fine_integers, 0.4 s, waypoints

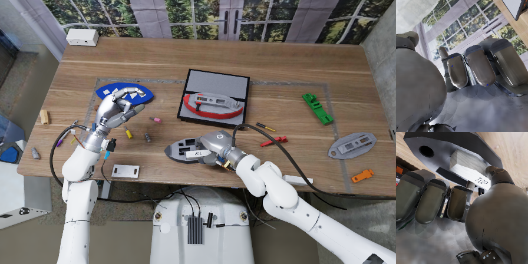R 405 -2 59, -2 32 -95, -100 -9 -1, 21, tips -64 -148 226, -64 -180 226, -31 -144 132, -12 -150 120, 3 -158 114. L 498 168 270, 11 -99 7, 99 11 -12, 38, tips -70 141 222, -69 189 223, -29 146 128, -12 151 120, 5 160 111. Camera 121 -9 855, 42 1 -91, 0 -100 -2
40511,-247,5855,-21367,19564,3396,2128,-6450,-14809,22573,-6382,-17970,22635,-3111,-14438,13164,-1220,-15010,11954,269,-15796,11437,49823,16817,27025,10163,12882,-12438,3763,-6956,14085,22242,-6856,18887,22287,-2922,14586,12846,-1154,15131,12048,460,16025,11133

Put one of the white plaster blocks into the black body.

40503,-217,5016,-21393,19589,3396,0,-6450,-14796,22582,-6388,-17981,22638,-3111,-14438,13164,-1219,-15008,11956,269,-15796,11437,49829,16845,27009,10159,12897,-12441,3965,-6946,14110,22238,-6830,18832,22279,-2922,14586,12846,-1153,15129,12052,460,16025,11133
